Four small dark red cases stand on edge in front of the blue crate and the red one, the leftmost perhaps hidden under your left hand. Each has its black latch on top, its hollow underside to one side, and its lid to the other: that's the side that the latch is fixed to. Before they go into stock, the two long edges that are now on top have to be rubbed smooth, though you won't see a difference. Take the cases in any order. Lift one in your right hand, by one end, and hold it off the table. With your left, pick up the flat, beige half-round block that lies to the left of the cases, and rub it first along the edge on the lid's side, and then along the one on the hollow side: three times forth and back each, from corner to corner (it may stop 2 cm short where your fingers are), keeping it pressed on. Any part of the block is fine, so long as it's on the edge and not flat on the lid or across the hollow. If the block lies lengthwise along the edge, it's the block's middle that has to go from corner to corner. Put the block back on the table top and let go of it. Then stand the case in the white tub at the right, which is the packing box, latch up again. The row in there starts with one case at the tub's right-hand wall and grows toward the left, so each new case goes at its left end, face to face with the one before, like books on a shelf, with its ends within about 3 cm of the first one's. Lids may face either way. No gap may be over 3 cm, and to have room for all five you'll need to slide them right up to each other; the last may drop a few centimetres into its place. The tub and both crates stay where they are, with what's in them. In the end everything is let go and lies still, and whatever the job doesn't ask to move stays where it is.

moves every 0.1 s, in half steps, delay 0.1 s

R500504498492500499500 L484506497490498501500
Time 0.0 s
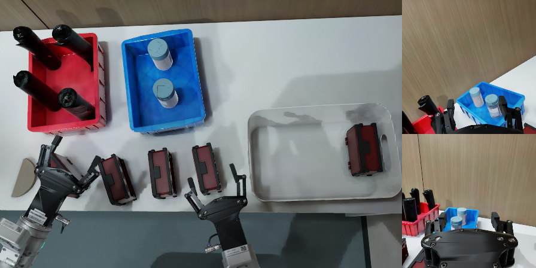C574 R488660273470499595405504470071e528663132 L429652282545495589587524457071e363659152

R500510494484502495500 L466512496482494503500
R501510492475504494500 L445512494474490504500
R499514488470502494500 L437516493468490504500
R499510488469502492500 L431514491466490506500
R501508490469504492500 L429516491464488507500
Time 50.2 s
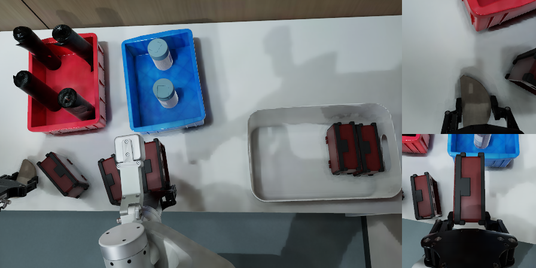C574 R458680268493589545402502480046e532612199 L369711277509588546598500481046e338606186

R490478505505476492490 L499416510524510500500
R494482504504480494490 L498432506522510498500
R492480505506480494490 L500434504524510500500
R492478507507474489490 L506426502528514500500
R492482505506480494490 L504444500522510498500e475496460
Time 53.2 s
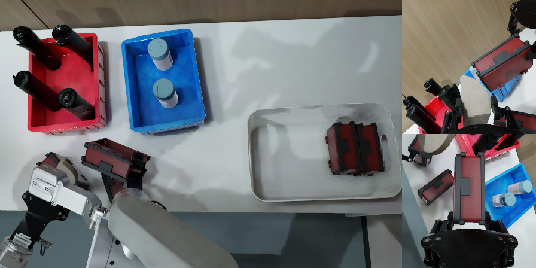C574 R450665275476584549467540415046e530584202 L417667271549504587578543454046e334614179

L504496502
L500496504
L500496504
L500496504
L502496502
hold
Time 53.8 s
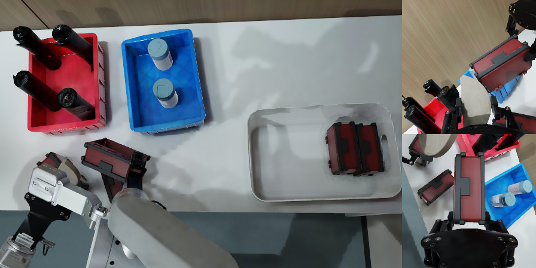C574 R450665275476584549467540415046e530584202 L418667272549504587578543455046e335614180

hold
L506500506
L513504511502502500500
L513506511
L509506507
L504504506
L502504504
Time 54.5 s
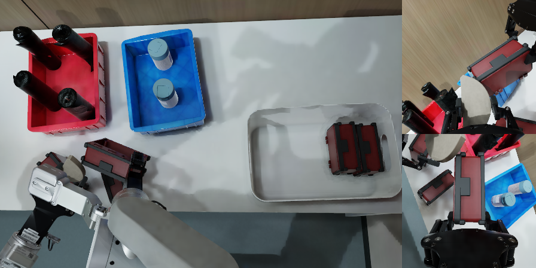C574 R450665275476584549467540415046e530584202 L420667274550502587578544454046e337616181

L514502497
L525502490496498502500
L549500480
L566494473496498500500
L572494469
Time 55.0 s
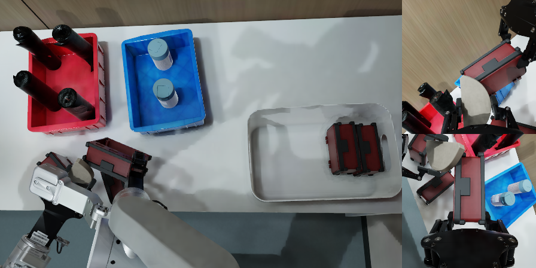C574 R451665275476584549467540415046e530584202 L426668272547505588578544456046e339617183

L574496467496500500500
L558500476496498502500
L545498481496498500500
L510500495496498500500e502510496
L484502507496498502500e487502487
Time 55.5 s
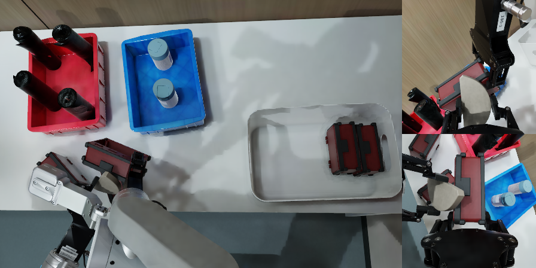C574 R450665275476584549467540415046e530584202 L439667267546508589578544456046e344620187

L449506522494494502500
L434506527494494502500
L426504531496494502500
L428504533498494502500
L442504526496494504500
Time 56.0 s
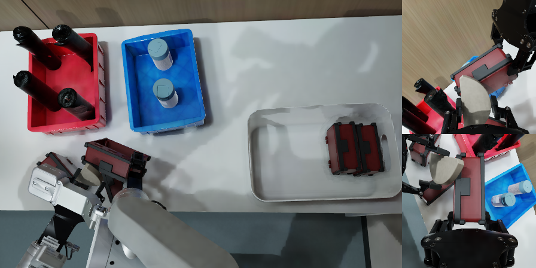C574 R450665275476584549467540415046e530584202 L426668272542512590579544457046e339617183

L455502519496496504500
L488498505498496502500
L514498495498496500500
L551498480496498500500
L566498473
